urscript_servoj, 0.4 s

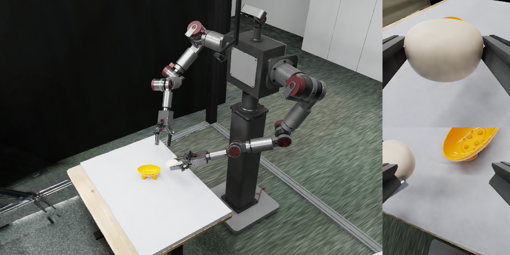R joints 140 -80 -111 -68 36 73 23, 514 -77 156, 43 45 -78, 28 -89 -36, 82. L joints 70 109 -72 -50 27 3 -12, 522 44 113, 71 -61 -35, -68 -72 -13, 67. Camera 1247 1303 1346, -46 -68 -56, -83 56 0
servoj([2.4409, -1.4029, -1.9311, -1.1887, 0.6273, 1.2766, 0.4044]) # right
rq_move(3) # right
servoj([1.2242, 1.9063, -1.2606, -0.8683, 0.4753, 0.0463, -0.2036]) # left
rq_move(47) # left

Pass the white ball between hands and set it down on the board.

servoj([2.2939, -1.4973, -1.8226, -1.1444, 0.3138, 1.0388, 0.8658]) # right
rq_move(1) # right
servoj([1.2409, 1.9997, -1.6737, -0.8185, 0.3928, -0.1173, 0.0399]) # left
rq_move(172) # left
